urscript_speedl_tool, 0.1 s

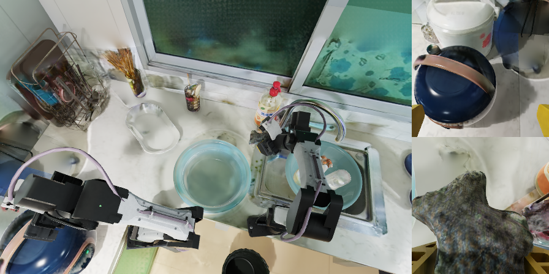R 228 826 440, -42 79 45, 74 1 67, 51. L -400 577 131, -80 60 11, 13 0 99, 94. Camera 972, -1 87 49, 100 1 0

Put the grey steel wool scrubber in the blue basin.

speedl(in_tool([-0.121, 0.026, -0.080, -0.21, -0.03, 0.32]), a=5) # right
rq_move(227) # right
speedl(in_tool([0.000, 0.000, 0.000, 0.00, 0.00, 0.00]), a=5) # left
rq_move(0) # left
